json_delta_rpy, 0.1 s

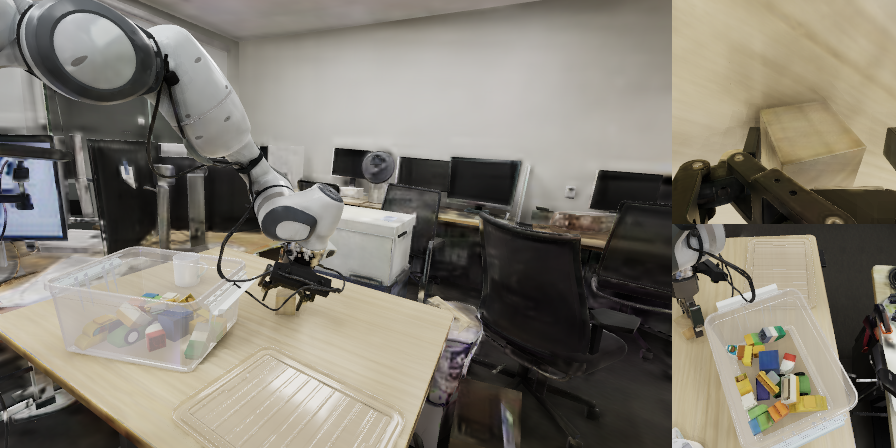R 678 -32 24, 1 40 -92, -65 70 29, 86. Camera 123 -577 433, 80 56 -24, 59 -81 7

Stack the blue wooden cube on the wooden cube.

{"arm": {"position": {"x": -1.1, "y": -0.9, "z": 1.7}, "grip": 1.00}}
